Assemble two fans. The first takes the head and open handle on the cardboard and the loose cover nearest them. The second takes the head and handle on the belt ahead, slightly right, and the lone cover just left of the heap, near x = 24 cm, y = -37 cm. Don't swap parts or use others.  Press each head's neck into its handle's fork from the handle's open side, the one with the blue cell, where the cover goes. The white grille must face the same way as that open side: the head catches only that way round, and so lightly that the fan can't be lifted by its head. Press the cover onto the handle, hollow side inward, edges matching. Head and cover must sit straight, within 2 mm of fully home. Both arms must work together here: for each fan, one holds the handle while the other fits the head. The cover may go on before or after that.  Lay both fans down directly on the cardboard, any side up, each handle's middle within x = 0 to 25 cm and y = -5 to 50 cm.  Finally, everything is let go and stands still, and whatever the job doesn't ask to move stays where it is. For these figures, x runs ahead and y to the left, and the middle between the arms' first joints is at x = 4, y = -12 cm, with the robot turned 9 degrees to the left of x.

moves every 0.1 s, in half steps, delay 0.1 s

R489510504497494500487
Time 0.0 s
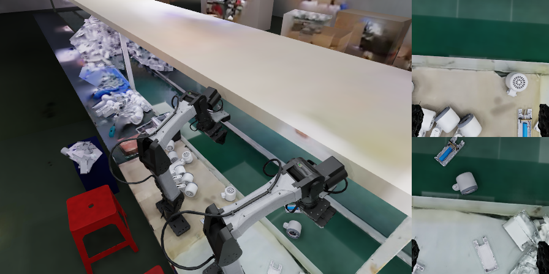C538 R581658358535589529561502421094 L512658449537590525561498421094

R478520509493490502487
R459536514488482503493
R443542519483474502500
R445534513486474499500
R446532512485472496500
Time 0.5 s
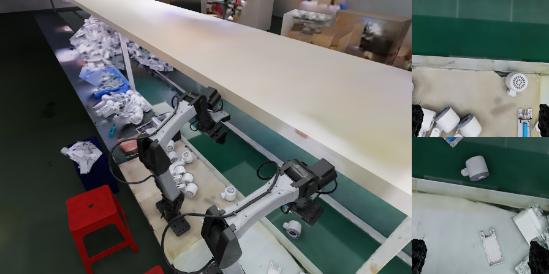C538 R573668362524594525570502428082 L512658449537590525561498421094

R446536512484472495500
R446538512482472497500
R446540512482472497500
R449540511482472497500
R450538510484472498500
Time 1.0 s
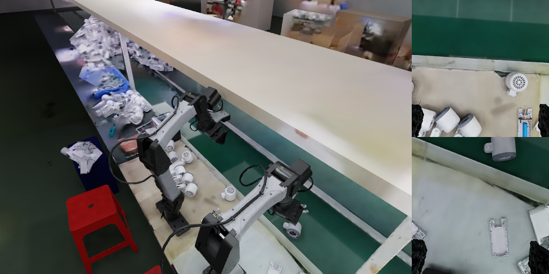C538 R561678365516597518583497444082 L512658449537590525561498421094

R449540511484474498500
R446542512483474499500
R449540511484474498500
R449542511483476499500
R449546511483478499500
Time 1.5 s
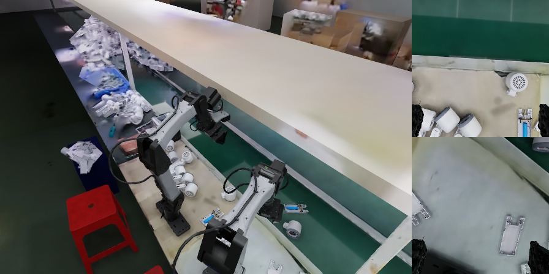C538 R549688369510599510593494465082 L512658449537590525561498421094

R450546510484480501500
R449550511482480501500
R449554514480478503500
R452552514480480503500
R450554512480480503500
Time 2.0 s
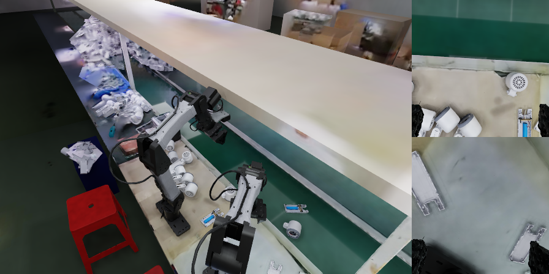C538 R538697372506600501598495483082 L512658449537590525561498421094

R447554513480478503500
R449550511480478503500
R451550508480480503500
R454544508482482504500
R458540506483484502500
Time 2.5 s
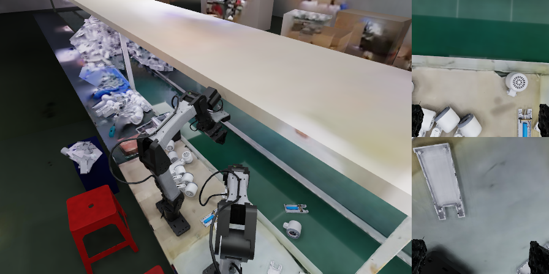C538 R526709377504599490600496503082 L512658449537590525561498421094

R463532502485488503500
R472524497488492503500
R478518493488494503500
R479516491488494503500
R477516490488494503500
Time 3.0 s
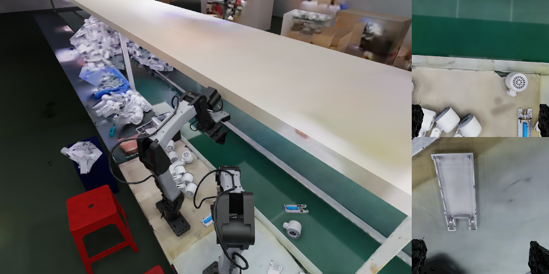C538 R522714379505599485599497511082 L512658449537590525561498421094

R477514490489496504500
R477512490489496504500
R478512489489496504500
R478512489489496504500
R483508487490498503500
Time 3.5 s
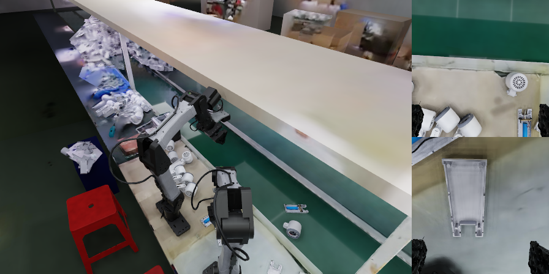C538 R519717380505598483599498516082 L512658449537590525561498421094

R485506486490500503500
R489504484490500503500
R491502483490502503500
R491502483492502504500
R491500483492502504500
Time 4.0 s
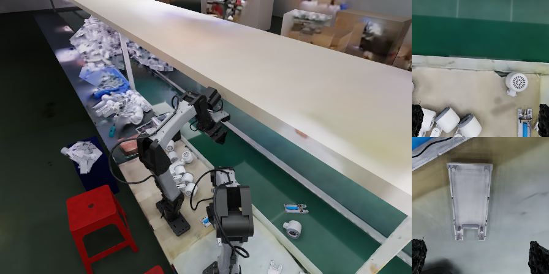C538 R518717380504598483599498517082 L512658449537590525561498421094

R491500483490502503500
R492500481490502503500
R492500481490502503500
R492500481490502503500
R492500481490502503500
R492500481490502503500
R493500482490502503500
R495500484492500501500
R497498485492500501500
R497498485493500500500
R499498484493500500500
R499498484493500500500
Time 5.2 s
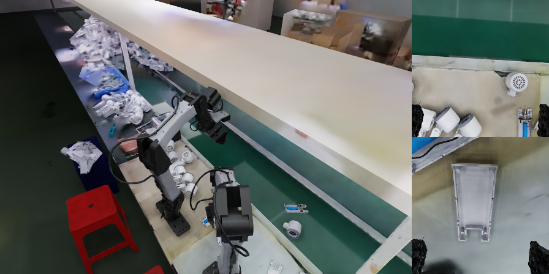C538 R518718380504598482599499517082 L512658449537590525561498421094

R499498484493500500500
R499498484493500500500
R499498484493500500500
R499498484493500500500
R499498484493500500500
R500498487494500501500
R500498490
R502498494
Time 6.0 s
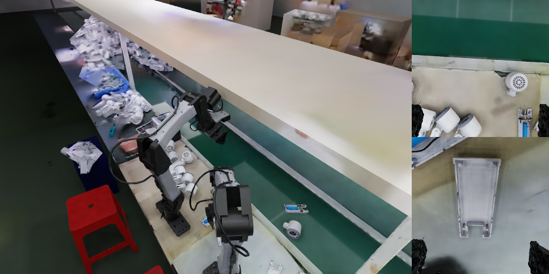C538 R517717379504598480599500517082 L512658449537590525561498421094

R501500496
hold
hold
R502508491
R502516484
R505530474
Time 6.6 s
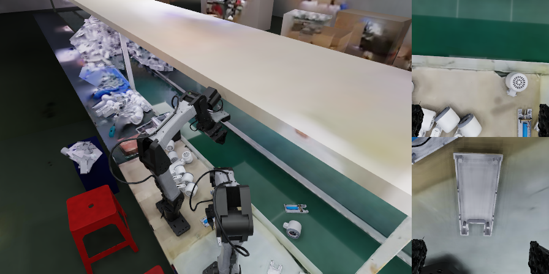C538 R517719376504597477599500517082 L512658449537590525561498421094

R505538476504502501500
R504530491512502501500
R504524505517502501500
R502520517522502501500
R504520518520502500500
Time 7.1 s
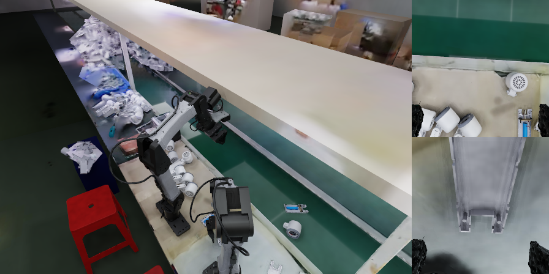C538 R518726368504596471599501516082 L512658449537590525561498421094

R504514521519502502500
R503510525517500501500
R502510527517502501500
R502512524517502501500
R503512522514502501500
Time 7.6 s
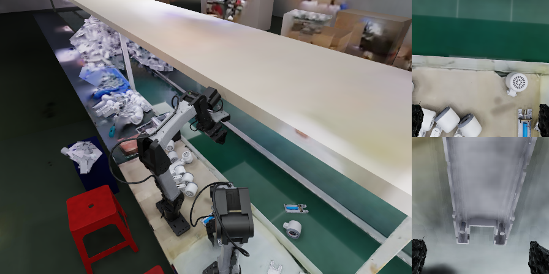C538 R518729367504596473599501516082 L512658449537590525561498421094

R503512522514502501500
R502512524514500501500
R501512521513500500500
R501508521512502501500
R503504522512502501500
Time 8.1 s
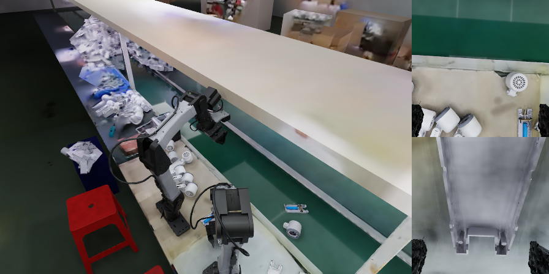C538 R518731367504597475599501516082 L512658449537590525561498421094

R501504521510502500500
R503502520510500500500
R503502520510502500500
R504502518510502500500
R503502520510502500500
R502502517510502500500
R503502520510502500500
R502502517510502500500
R503502520510502500500
R503502520510502500500
R503500520510502500500
R503500520510502500500
R503500525513502500500
R504502531514502501500
R505500534516502499500
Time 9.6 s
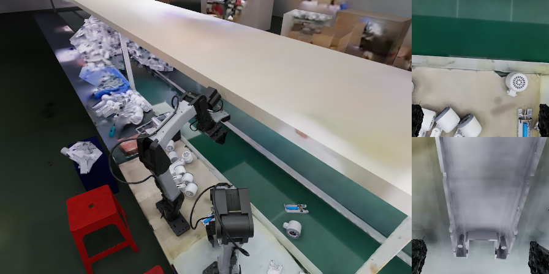C538 R518732368503597476599501516082 L512658449537590525561498421094

R504500531514502501500
R504500528513502500500
R503500520510502500500
R502500514506500499500
R502500511
R502500511
R504500511
R504500511
R503498512
R503500512
R504500511
R504498511
R504500511
R503500512
R503500512
R504500511
R504500511
R503498512
R503498512506502499460
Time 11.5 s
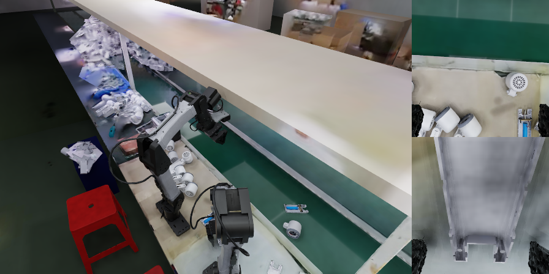C538 R518732368503597477599501516082 L512658449537590525561498421094

R504500511506502499460
R504500511506502499460
R503500512506502499460
R503498512506502499461
R503498512506502499461
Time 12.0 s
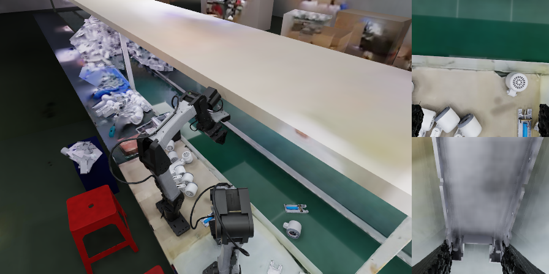C538 R518732368503597477599501516041 L512658449537590525561498421094

R504500511506502499461
R503488512 L500500500500500500494
R503478512 L500500500500500500494
R506456515509502502490
R508432516512504504490
R517422531523506513490
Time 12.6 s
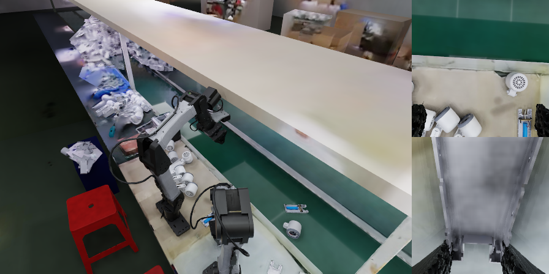C538 R518729368503597476599501516041 L512658449537590525561498421089

R527422541535508520490
R536430542542508524490
R538434546548502526490
R537436554553498526490 L506504495494500498500
R537434561559496522490 L513508490489498494500
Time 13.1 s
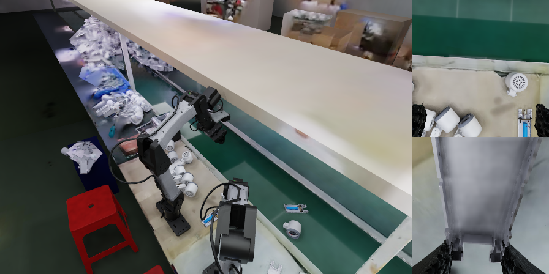C538 R524720371490599493599511506041 L512658449537590525561498421089

R537434566564494519490 L527518478476496489500
R540432573571492516490 L541528466461494485500
R545432580576490510490 L554532458451492482500
R548434582579488505490 L558534454445492480500
R548442582580488498490 L557532448442490481500
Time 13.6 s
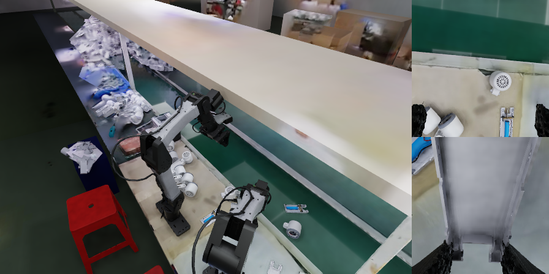C538 R531712377474594524597525506041 L518663445541591510563480425089

R551448579579488495490 L558530447441488482500
R551456574580486491490 L561526446441488482500
R554458574581486486490 L563526447439488484500
R559454575581486479490 L562524449440486487500
R560448576582486475490 L560522451439486488500
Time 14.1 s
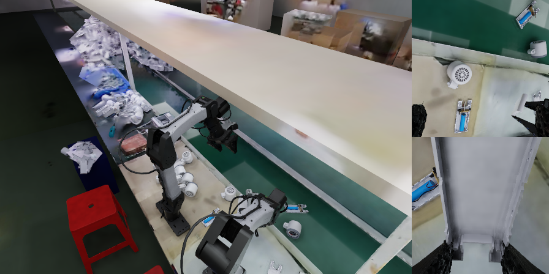C538 R538710384471581551596526513041 L526669438547587486565455439089

R564444574583486470490 L559520449439486491500
R565444573581486466490 L558520451438486493500
R566446568579486462490 L556518450438486495500
R567446567577486458490 L556518450437486497500
R567442564575486454490 L556518450437486500500
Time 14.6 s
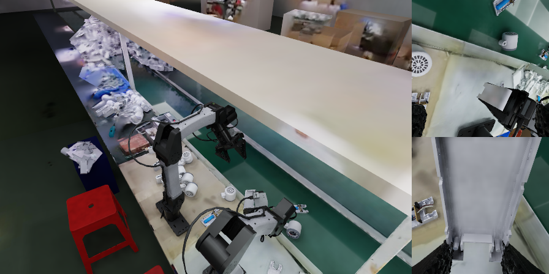C538 R546709393475557578597512523041 L537676429551577460569437465089

R568438562574486449490 L555518451436486501500
R568434559572488445490 L555516451435488503500
R569432555572488442490 L552514452435488506500
R568428552569490439490 L552514452434488507500
R565426547566490440490 L548512454438488508500
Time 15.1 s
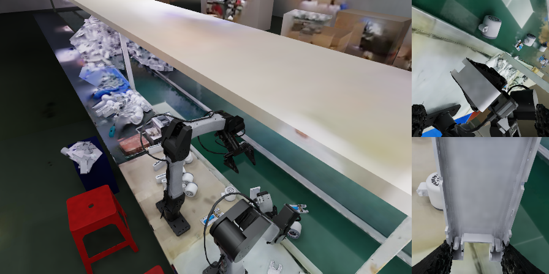C538 R555709401479536591595487527040 L547682422551562441573432492089

R550426536554492446490 L535504464450490507500
R545428530550492448490 L527498471456492504500
R541432526546494450490 L524496475462492504500
R539444522542494452490 L521498476465494506500
R533446515536496457490 L514500478471496505500
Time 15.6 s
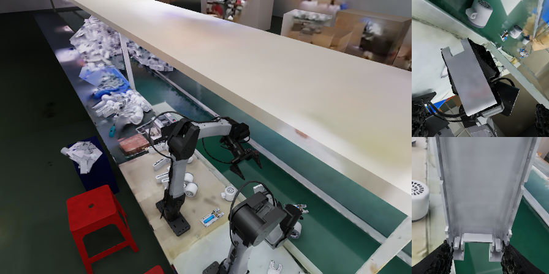C538 R561707406481522596591466526040 L552684418552552433575435508089

R532442514534496458490 L511498483476498502500
R533442515532496459490 L505496486480498503500
R535448517530498460490 L504496488482498501500
R538448516532498459490 L503496487483500502500
R535446514530498460490 L503498487483500502500
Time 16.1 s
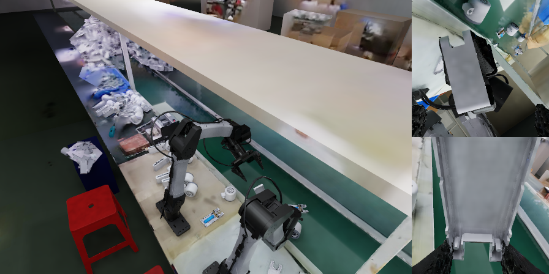C538 R563706408480514597585453524040 L553684417553549431576436513089

R532446511528498463490 L501498488485500503500
R527446508524500468490 L501496488485500503500
R525448507522500471490 L501496488485500503500
R524454505518502476490 L501496488486500502500
R522458504517502478490 L501496488486500502500
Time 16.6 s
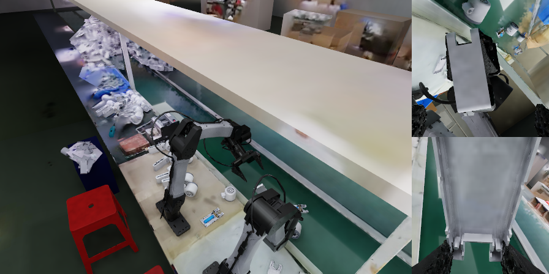C538 R565705409480510598581446522040 L553685417553549430576436513089

R522460504516502479490 L501496488486500502500
R522460504515502481490 L501496488486500502500
R522460504515502481490 L501496488486500502500
R522462504515502481490 L500496490488500503500
R522460504515502481490 L499498492490500503500
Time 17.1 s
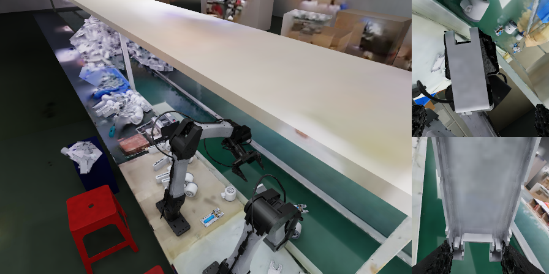C538 R565705409480510598581446522040 L554684416553546429576436515089

R522460504515502481490 L498498493493500502500
R522462504515502481490 L496498495
R522462504515502481490 L496500495
R522460504515502481490 L495500496
R522460504515502481490 L495500496
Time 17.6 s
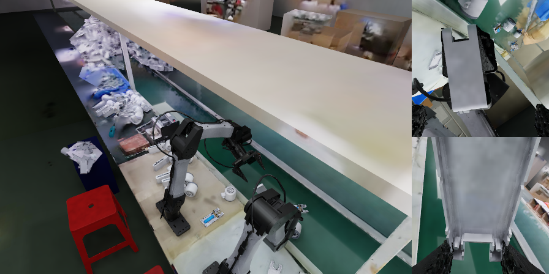C538 R565705409480510598581446522040 L554684416553545428575436516089

R522462504515502481490 L495500496
R522460504515502481490 L495500496
R522460504515502481490 L495500496
R522460504515502481490 L495500496
R522460504515502481490 L495500496
R500500500500500500490 L500500500500500500500
R500500500500500500490
R496504499
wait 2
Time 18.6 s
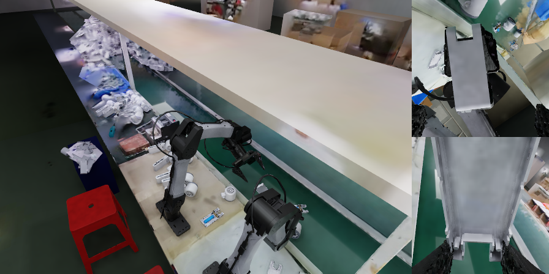C538 R565704410481509598581445521040 L554684416553545428576437516089

L498500499
L497500498499500502500
L497500498
hold
hold
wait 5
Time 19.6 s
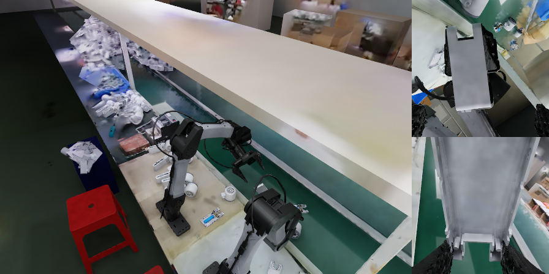C538 R565704409481509598581446521040 L554684416553545428576437517089

hold
R507490500504500495490
R514472501511500486490
R519464502513500480490
R518466503512500481490
R516472502509500484490
R515474504508500486490
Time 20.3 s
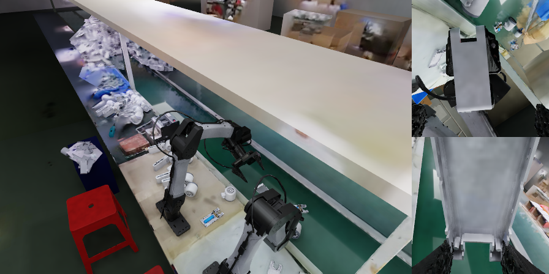C538 R566703409481508598580443520040 L554684416553545428576437517089

R514474505508500486490
R514474505508500486490
R515474504508500486490
R514474505508500486490
R514474505508500486490
R514474505508500486490
R514474505508500486490
R514474505508500486490
R512476504507500488490
R509482502506500492490
R503488500505500494490
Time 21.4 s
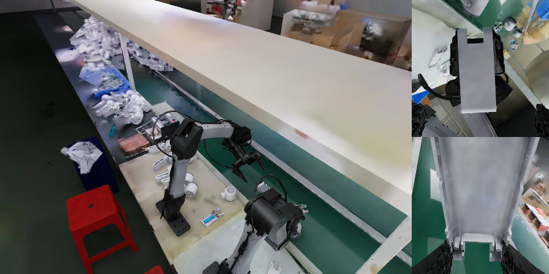C538 R567701410481506598578440519040 L554684416553545428576437517089

R503490500
R503494500
hold
hold
hold
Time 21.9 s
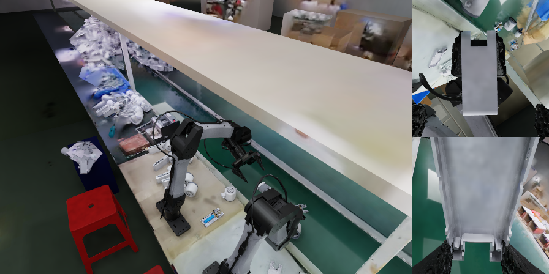C538 R567700410481505598576438518040 L554684416553545428576437517089

hold
L505504494
L508508489499500502500
L521518476
L531520473501500498500
L531514479
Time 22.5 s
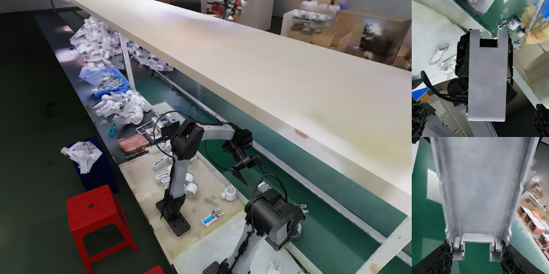C538 R567700410481505598576437518040 L554688411549545425580442518089

L534506488506496492500
L532504494507494490500
L529502495507496490500
L528498496509496492500
L526496499510496490500
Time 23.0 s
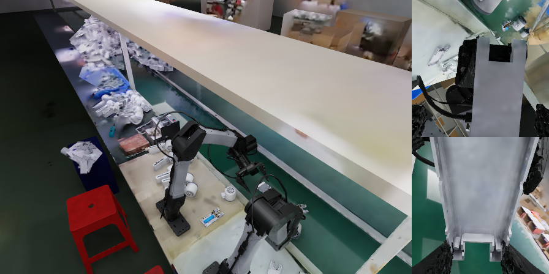C538 R567700410481505598576437518040 L557691406549544425581444519089

L522496504509496492500
L520496503509496492500
L520498503510498490500
L520500500510498493500
L518498503512498491500
